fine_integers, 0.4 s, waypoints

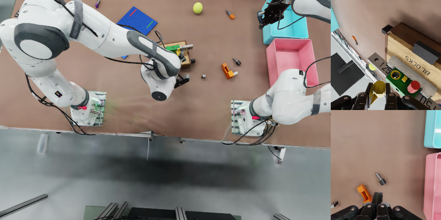R 398 -465 292, -1 0 -100, 0 -100 0, 1. L 262 -41 182, 84 -27 -47, -17 69 -70, 22. Camera -246 9 1035, 22 1 -98, 6 -100 0
39824,-46541,29177,31415,-22,-127,64,26202,-4095,18155,-6473,20509,-7420,2165

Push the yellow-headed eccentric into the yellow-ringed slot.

39695,-46394,29226,31468,-91,-38,0,26636,-4671,13955,-6560,20473,-7514,45
